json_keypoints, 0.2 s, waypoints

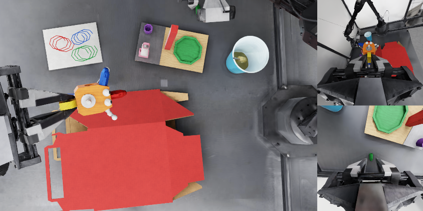R 331 -186 28, -13 0 -99, -11 99 1, 31. L 34 105 354, 26 -82 -51, -95 -12 -29, 12. Camera 1 -9 867, 6 -7 -100, -2 -100 7
{"right": {"points": [345.8, -185.9, 147.5, 333.4, -211.9, 28.2, 328.0, -161.0, 28.7]}, "left": {"points": [3.1, 202.9, 415.9, 19.3, 102.7, 349.9, 49.6, 106.6, 359.0]}}

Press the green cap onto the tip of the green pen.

{"right": {"points": [346.4, -187.4, 134.4, 332.2, -214.3, 15.4, 327.0, -162.3, 15.7]}, "left": {"points": [3.0, 202.8, 416.0, 25.0, 103.4, 351.6, 44.0, 105.9, 357.3]}}
